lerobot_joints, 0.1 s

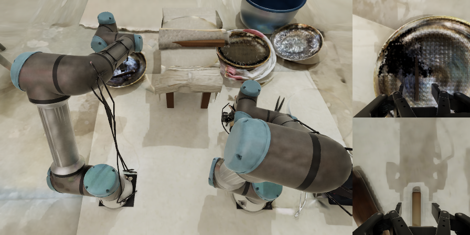R joints 74 -98 145 -137 -90 -9, 334 -262 33, 0 0 -100, 11 99 0, 64. L joints 84 -59 85 -115 -90 62, 678 364 90, -1 0 -100, 93 38 -1, 59. Camera -175 19 986, 50 2 -87, 2 -100 -1
{"right_j1.pos": 74.0, "right_j2.pos": -98.1, "right_j3.pos": 144.6, "right_j4.pos": -136.6, "right_j5.pos": -90.1, "right_j6.pos": -9.3, "right_grip.pos": 73, "left_j1.pos": 83.6, "left_j2.pos": -59.2, "left_j3.pos": 85.1, "left_j4.pos": -115.4, "left_j5.pos": -90.1, "left_j6.pos": 61.7, "left_grip.pos": 68}

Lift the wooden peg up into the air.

{"right_j1.pos": 74.1, "right_j2.pos": -96.2, "right_j3.pos": 145.4, "right_j4.pos": -139.2, "right_j5.pos": -90.0, "right_j6.pos": -9.1, "right_grip.pos": 74, "left_j1.pos": 83.6, "left_j2.pos": -59.2, "left_j3.pos": 85.1, "left_j4.pos": -115.4, "left_j5.pos": -90.1, "left_j6.pos": 61.7, "left_grip.pos": 67}
